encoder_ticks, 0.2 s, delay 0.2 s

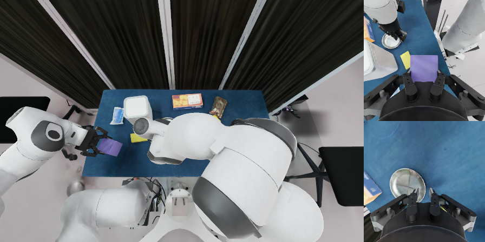R joints 46 23 5 -132 -31 154 151, 338 153 44, 17 -8 -98, -87 46 -19, 31. L joints 6 -32 40 -162 5 117 94, 223 391 188, -8 -41 -91, -97 23 -2, 60. Camera 118 15 875, 36 1 -93, 7 -100 1
2569,2311,2107,546,1699,3804,3767,31,2122,1680,2504,204,2101,3377,3123,60

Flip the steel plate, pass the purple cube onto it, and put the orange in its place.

2579,2334,2095,554,1691,3819,3776,31,2122,1680,2504,204,2101,3377,3123,45
